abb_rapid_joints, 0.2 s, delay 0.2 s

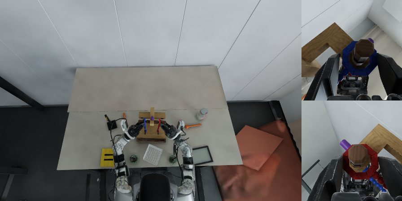R joints -38 -20 -3 5 89 35 26, 355 -33 253, 50 72 48, 69 1 -72, 43. L joints -39 15 20 7 -81 52 -30, 357 66 256, 50 -71 50, -70 2 72, 43. Camera 78 22 1104, 44 1 -90, 3 -100 1
T_ROB_R: MoveAbsJ [-37.8,-19.8,-2.5,4.9,89.4,35.0,25.7], vmax, fine, tool0;
T_ROB_R: g_MoveTo 43.3;
T_ROB_L: MoveAbsJ [-39.2,15.2,20.3,6.8,-80.5,52.3,-29.6], vmax, fine, tool0;
T_ROB_L: g_MoveTo 43.1;

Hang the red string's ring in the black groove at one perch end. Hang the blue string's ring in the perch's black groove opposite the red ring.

T_ROB_R: MoveAbsJ [-37.8,-19.6,-2.5,4.9,89.3,35.2,25.6], vmax, fine, tool0;
T_ROB_R: g_MoveTo 56.1;
T_ROB_L: MoveAbsJ [-39.2,15.2,20.3,7.0,-80.4,52.3,-29.8], vmax, fine, tool0;
T_ROB_L: g_MoveTo 56.6;
